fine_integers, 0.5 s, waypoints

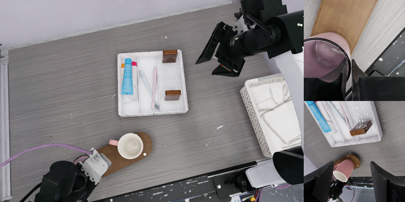R 367 -223 259, 37 26 -89, -51 -75 -43, 57. L 135 186 108, 30 -43 -85, -81 -58 1, 8. Camera 151 -18 774, 27 -4 -96, -22 -97 -2
36729,-22309,25909,-26035,8531,-3892,5688,13535,18552,10843,24946,-12744,7013,762

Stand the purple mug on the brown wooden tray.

36732,-22308,25916,-26029,8527,-3909,5730,13466,18663,10846,24948,-12744,7014,3208
